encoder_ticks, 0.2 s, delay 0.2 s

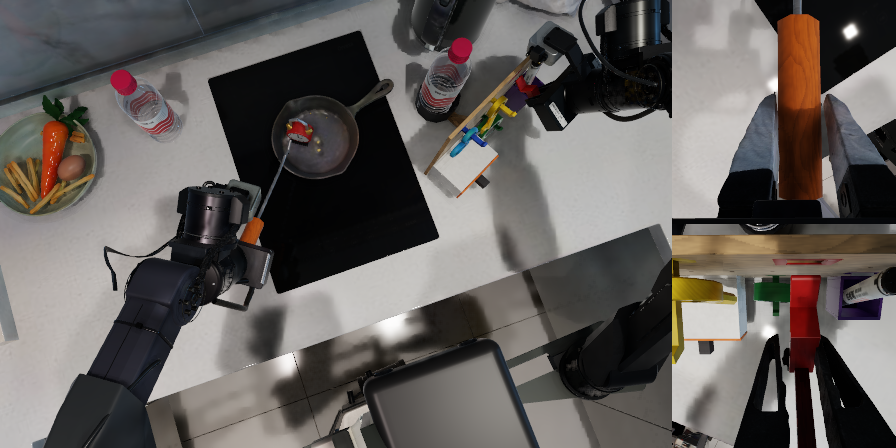R joints -16 99 -87 42 18 -34, 400 -378 186, 38 18 -91, 40 -92 -1, 14. L joints -36 106 -96 50 8 6, 354 118 180, 21 -17 -96, -62 -78 1, 22. Camera 230 24 906, 15 -6 -99, -38 -93 0
1864,3178,1059,2522,2254,1658,14,1643,3259,954,2611,2143,2119,22

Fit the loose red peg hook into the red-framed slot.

1874,3199,1009,2564,2245,1664,0,1643,3259,954,2611,2143,2119,0
